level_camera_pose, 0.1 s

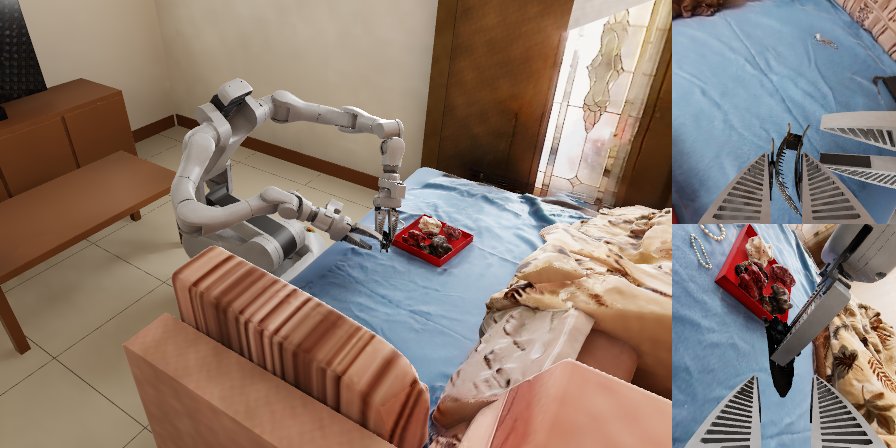R 134 1084 1470, 87 49 2, 47 -83 -31, 61. L 182 1097 1508, -8 84 -54, -93 -26 -27, 36. Camera 1257, 0 56 83, 100 0 0
R534771618587549502547417469061 L545774627492584446407474473036

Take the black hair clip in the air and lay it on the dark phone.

R534771618587549501547417469061 L546774627493584446407474473031
